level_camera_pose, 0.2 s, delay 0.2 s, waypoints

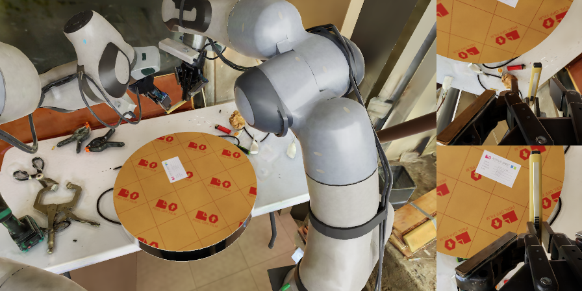R -105 581 768, -23 94 -26, -76 -1 65, 14. L -167 538 675, 31 88 36, -76 0 65, 42. Camera 865, 0 73 68, 100 0 0
R474645442477594474424499565014 L458634419531588536424500565042

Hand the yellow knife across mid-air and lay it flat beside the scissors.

R474643439478594473423500564000 L458634419530588536424500564042
